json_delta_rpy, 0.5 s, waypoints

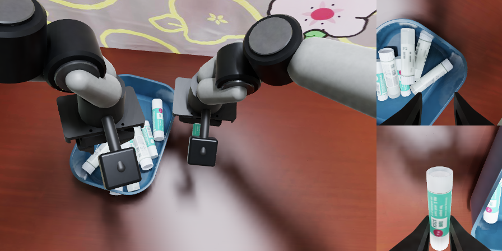R 473 -67 93, 10 3 -99, 17 98 4, 18. L 407 98 161, -16 20 -97, -24 94 23, 29. Camera 232 3 601, 41 -9 -91, -10 -99 5

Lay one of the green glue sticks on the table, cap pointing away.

{"right": {"position": {"x": -23.3, "y": -56.4, "z": -13.4}, "rotation": {"roll": -1.5, "pitch": 0.1, "yaw": 5.0}, "grip": 0.12}, "left": {"position": {"x": 43.1, "y": -48.1, "z": -18.7}, "rotation": {"roll": -2.0, "pitch": 2.0, "yaw": -1.7}, "grip": 0.33}}
